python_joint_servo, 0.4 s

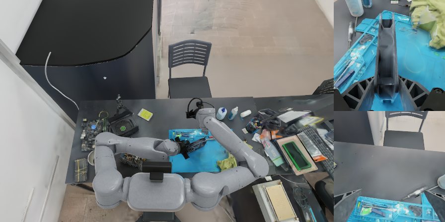R joints -35 -27 47 -123 143 50 -82, 455 -208 274, 57 5 -82, 14 -99 4, 82. L joints 31 -69 2 -117 -87 38 43, 291 -182 115, 32 -62 -71, -89 -46 -1, 27. Camera -94 -23 1301, 47 -1 -88, 2 -100 2
right.servo_j([-0.616, -0.467, 0.812, -2.141, 2.501, 0.873, -1.426])
right.gripper.move(0.082)
left.servo_j([0.549, -1.203, 0.040, -2.035, -1.511, 0.662, 0.751])
left.gripper.move(0.027)

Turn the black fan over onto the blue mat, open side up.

right.servo_j([-0.649, -0.415, 0.830, -2.131, 2.507, 0.970, -1.334])
right.gripper.move(0.075)
left.servo_j([0.474, -1.155, 0.096, -2.115, -1.337, 0.669, 0.655])
left.gripper.move(0.000)
